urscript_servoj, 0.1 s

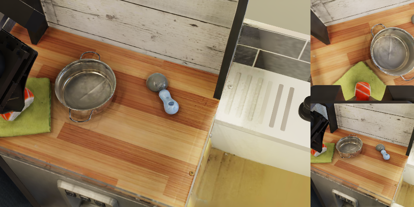R joints 36 92 50 -31 24 51, 259 140 31, 45 -18 -88, -32 -95 3, 19. Camera 15 -171 596, 48 16 -86, 32 -95 0
servoj([0.6225, 1.6006, 0.8643, -0.5465, 0.4128, 0.8869])
rq_move(190)

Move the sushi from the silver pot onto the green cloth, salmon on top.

servoj([0.6425, 1.6036, 0.8510, -0.5200, 0.4227, 0.9050])
rq_move(212)
